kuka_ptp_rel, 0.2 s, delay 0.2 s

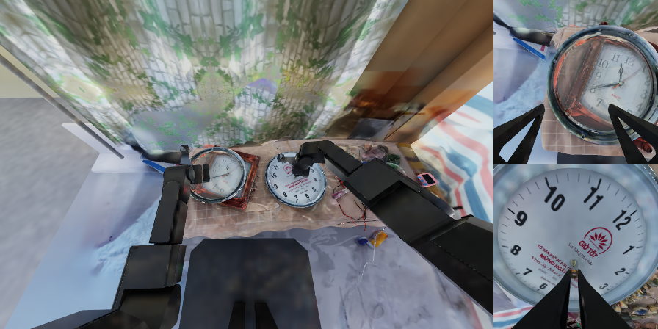R joints -33 22 44 -53 -16 48 61, 547 -214 58, 0 -2 -100, 94 -33 1, 11. L joints 0 -3 0 92 2 6 -65, 507 234 122, 45 5 -89, 12 -99 0, 99. Torso joints 123. Base. Camera 217 24 700, 51 -1 -86, 0 -100 1

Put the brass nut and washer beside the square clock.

R: PTP_REL {A1 0.00, A2 -0.40, A3 -0.05, A4 0.00, A5 -0.02, A6 0.02, A7 0.00}
R: GRIP(0.0)
